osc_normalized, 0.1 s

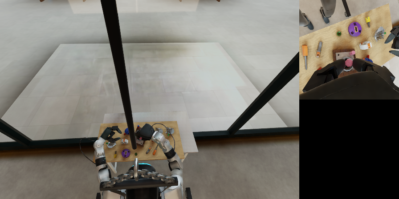R 316 9 232, -3 41 -91, 36 86 38, 13, tips -25 69 123, -24 89 121, -58 39 54. L 352 152 206, -6 -93 -36, 87 -22 44, 24, tips 13 64 125, 12 91 123, 46 35 50. Camera -75 -17 1056, 66 -4 -75, -5 -100 1

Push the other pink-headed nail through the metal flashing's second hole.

[0.000, 0.016, -0.094, -0.146, 0.031, 0.064, 1.00, 0.000, 0.000, 0.000, 0.000, 0.000, 0.000, 0.000, 0.000, 0.000, 0.000, 0.000, 0.000, 0.000, 0.000, 0.000, 0.36, 0.000, 0.000, 0.000, 0.000, 0.000, 0.000, 0.000, 0.000, 0.000]
